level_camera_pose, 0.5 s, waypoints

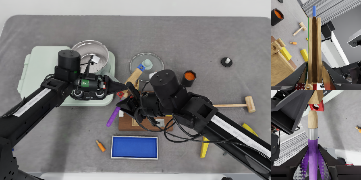R -28 604 238, -79 58 21, 46 79 -41, 13. L -19 634 318, 98 20 0, 17 -85 -51, 18. Camera 849, 2 90 44, 100 -3 0
R493651310421558521546579459013 L495658330598520500517415449018

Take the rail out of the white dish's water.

R493651310421558521546579459000 L498656332598517501515414451000
